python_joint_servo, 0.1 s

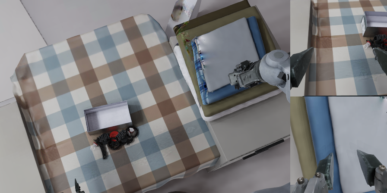R joints -140 -1 83 95 1 -5 -45, 420 -511 271, 30 2 -95, 95 3 30, 39. L joints 111 -74 -28 -123 -9 14 -3, 307 213 212, 81 -10 -57, -12 -99 1, 88. Camera 114 -20 1514, 28 -11 -95, -38 -93 0
right.servo_j([-2.446, -0.012, 1.446, 1.658, 0.016, -0.086, -0.780])
right.gripper.move(0.039)
left.servo_j([1.936, -1.287, -0.480, -2.143, -0.157, 0.243, -0.050])
left.gripper.move(0.088)

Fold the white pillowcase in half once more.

right.servo_j([-2.454, -0.017, 1.437, 1.652, 0.017, -0.082, -0.765])
right.gripper.move(0.038)
